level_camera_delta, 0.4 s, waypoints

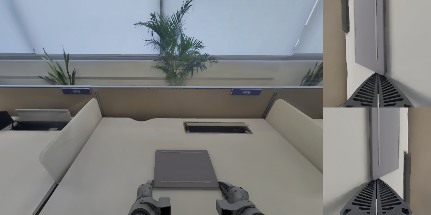R 290 657 344, -3 58 81, 1 -81 58, 0. L -51 656 353, 6 58 81, -2 81 -59, 0. Base. Camera 670, 0 53 85, 100 0 0

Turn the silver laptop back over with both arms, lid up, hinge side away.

R500478500500500501500 L500478500501500499500 B500500500
